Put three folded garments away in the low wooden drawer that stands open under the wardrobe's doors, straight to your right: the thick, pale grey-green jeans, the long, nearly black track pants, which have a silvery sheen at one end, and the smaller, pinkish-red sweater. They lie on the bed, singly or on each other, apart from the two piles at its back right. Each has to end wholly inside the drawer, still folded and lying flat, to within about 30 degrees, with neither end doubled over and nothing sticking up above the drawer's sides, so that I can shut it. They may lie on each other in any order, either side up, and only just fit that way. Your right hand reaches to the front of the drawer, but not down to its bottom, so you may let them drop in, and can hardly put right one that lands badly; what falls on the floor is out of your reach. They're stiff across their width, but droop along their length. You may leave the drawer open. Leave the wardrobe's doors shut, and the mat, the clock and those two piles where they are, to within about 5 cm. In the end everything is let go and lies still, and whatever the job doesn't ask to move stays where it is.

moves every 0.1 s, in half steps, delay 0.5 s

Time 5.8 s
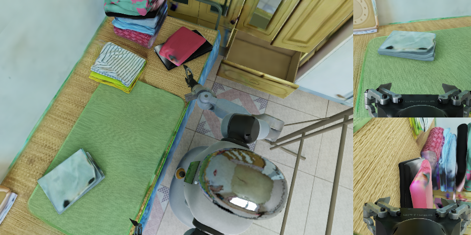C573 R510789420463537585486407534102e610745308 L431766198435558549562502579104e570731153

R480512543500502500495e451528506
R482512530e452528494
R494510519
R497504520
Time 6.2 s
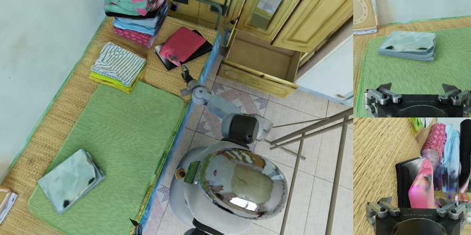C573 R505793430465537586487407535096e600752310 L431766198435558549562502579104e570731153

R494504519
R493500520e473514496
R493500517e472514490
R496502514
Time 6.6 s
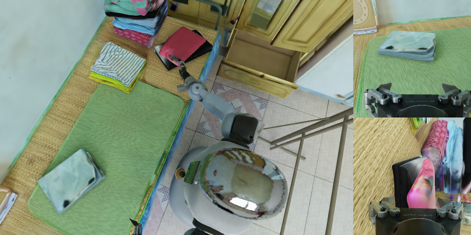C573 R502795437466537586487407535092e593756312 L431766198435558549562502579104e570731153

R497502515
R496502514
R497500511
R498498505500500500460e489506497
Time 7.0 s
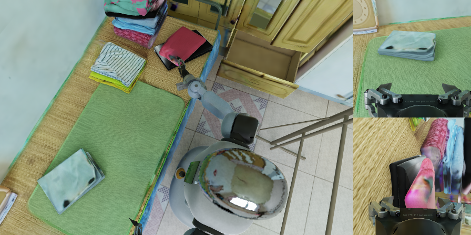C573 R501795440465537586487407535092e589758312 L431766198435558549562502579104e570731153

R499498503500500500460e492504493
R500498500501502502460
R500502500500500500460
R503510496497500499460
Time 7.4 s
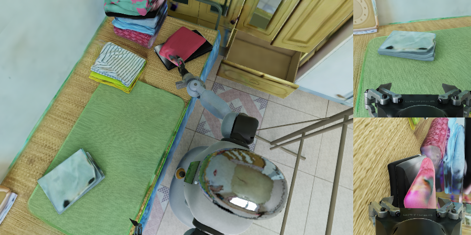C573 R500796442466537586487407535092e587759312 L431766198435558549562502579104e570731153

R504510498497500499460
R504508498499500498460
R504508498
R504508498
